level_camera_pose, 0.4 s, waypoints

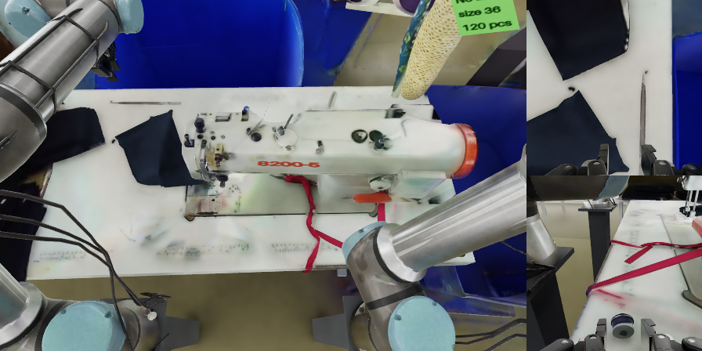R 427 825 213, -87 47 -17, -19 1 98, 36. L -394 659 626, 0 100 -1, -2 1 100, 34. Camera 851, 2 90 44, 100 -2 0
R607706303413547483481501598036 L401665406500600499498501600034

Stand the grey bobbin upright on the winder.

R605708303414547480478501597036 L402665406500600500498501600034
